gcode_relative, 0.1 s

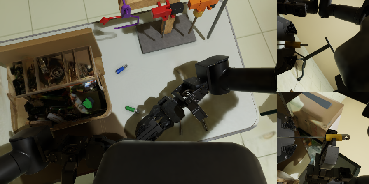R 169 11 66, -48 86 -16, 70 49 51, 3. L 116 20 145, -30 -95 -1, -83 27 -50, 15. Camera 156 24 780, 23 -5 -97, -23 -97 0

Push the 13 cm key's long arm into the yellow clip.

T1 G91 G1 X-1.2 Y0.0 Z1.9 A0.0 B0.0 C0.0 S0.0
T2 G91 G1 X0.0 Y0.0 Z0.0 A0.0 B0.0 C0.0 S0.0
